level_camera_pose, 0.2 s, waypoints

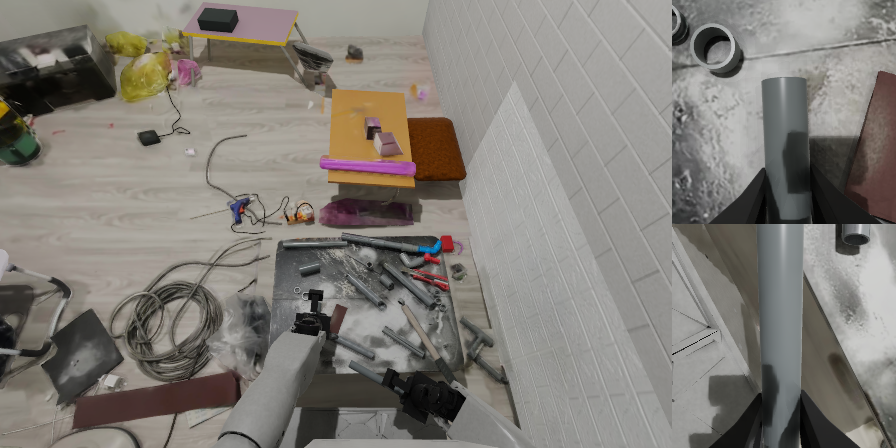R 182 1012 58, -28 95 14, 45 0 89, 21. L -68 1061 264, 4 92 39, 99 0 -11, 26. Base. Camera 1083, 0 86 50, 100 0 0
R546753264472595514545500589021 L483765316504592539599500489026 B500500500

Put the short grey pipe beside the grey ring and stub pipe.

R546753264471595514545500589000 L483765316504592539599500489000
